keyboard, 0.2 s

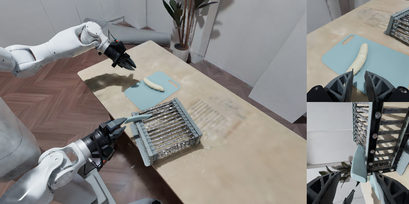R -122 555 343, 68 17 71, -17 98 -7, 51. L -108 564 696, 76 62 -21, -26 0 -97, 17. Camera 679, 0 78 63, 100 0 0

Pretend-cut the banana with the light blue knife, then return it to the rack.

R> a17 r6 s17 z3 L> x1
